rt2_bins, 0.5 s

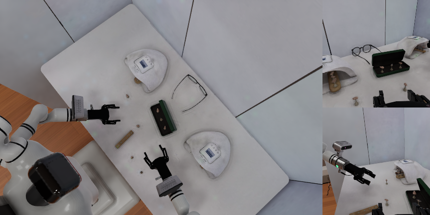R 321 -96 126, 19 92 -35, 97 -24 -8, 66. L 299 150 81, 74 -50 -44, -57 -82 -3, 55. Camera 316 -148 1335, 13 15 -98, 76 -64 0

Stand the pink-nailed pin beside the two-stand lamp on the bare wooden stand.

0 128 128 128 128 128 128 0 159 146 121 171 141 220 147
